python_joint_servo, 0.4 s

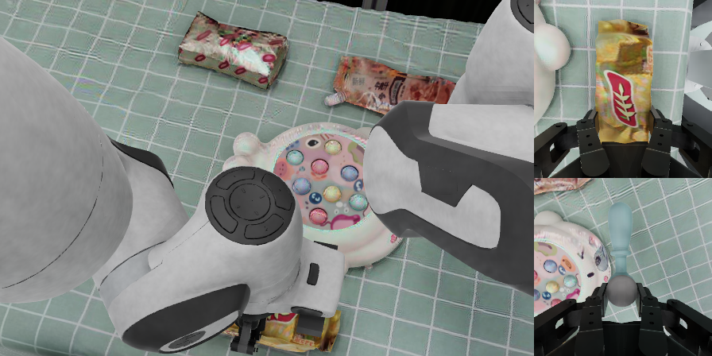R joints 7 -1 8 -146 0 144 -8, 439 -136 148, -1 0 -100, -39 -92 0, 30. L joints -10 7 -22 -163 16 170 -4, 290 46 39, 0 0 -100, -100 -5 0, 50. Camera 95 -20 842, 42 11 -90, 26 -97 0
right.servo_j([0.117, -0.014, 0.141, -2.540, 0.006, 2.521, -0.140])
right.gripper.move(0.030)
left.servo_j([-0.167, 0.126, -0.376, -2.845, 0.271, 2.958, -0.072])
left.gripper.move(0.050)

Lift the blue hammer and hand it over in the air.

right.servo_j([0.117, -0.014, 0.141, -2.542, 0.006, 2.521, -0.140])
right.gripper.move(0.000)
left.servo_j([-0.168, 0.133, -0.376, -2.841, 0.272, 2.962, -0.076])
